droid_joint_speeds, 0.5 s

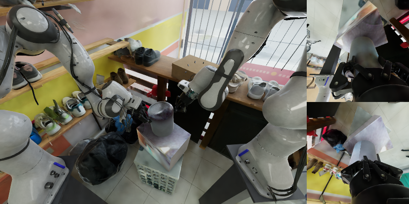R joints -4 26 33 -157 -20 196 -51, 328 -159 5, 10 41 -91, -99 -6 -14, 0. L joints -4 49 -41 -140 1 203 55, 317 5 -26, 4 -59 -80, 100 8 0, 89. Camera -235 0 624, 73 -3 -69, -6 -100 -2

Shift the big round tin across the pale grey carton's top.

[-0.15, -0.04, -0.15, -0.01, -0.03, -0.17, -0.12, 1.00, -0.02, 0.02, 0.05, 0.16, 0.02, -0.18, 0.00, 0.00]
